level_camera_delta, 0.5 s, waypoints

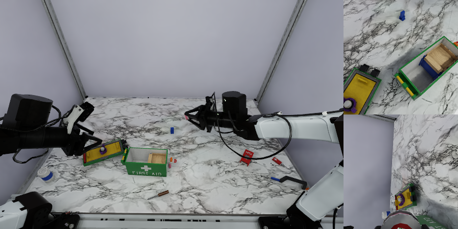R 75 442 513, -82 30 48, 38 92 6, 32. L -247 411 366, 56 62 55, 74 -6 -67, 56. Camera 643, 1 65 76, 100 -1 0

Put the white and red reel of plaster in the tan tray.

R439456472502501534468 L562490537519531475501
